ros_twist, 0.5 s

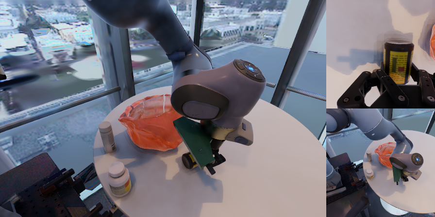R 522 -233 26, 10 28 -95, 32 90 30, 54. Camera 163 -406 454, 63 57 -53, 67 -74 -2

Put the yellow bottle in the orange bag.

twist: {linear: {x: -0.003, y: -0.007, z: 0.025}, angular: {x: 0.00, y: -0.01, z: 0.01}}
gripper: {position: 0.012}
